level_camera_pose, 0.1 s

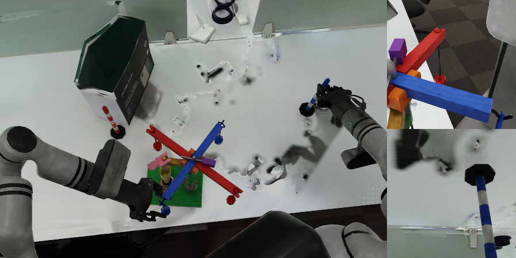R 343 838 438, -22 51 83, -97 0 -25, 12. L -70 775 121, 70 69 -18, -25 0 -97, 34. Camera 1017, 0 93 36, 100 0 0
R586710359478551583403500475012 L483694280570569482475500403034

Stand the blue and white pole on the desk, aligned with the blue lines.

R577709358469550581407500464000 L483694280570569482475499403035
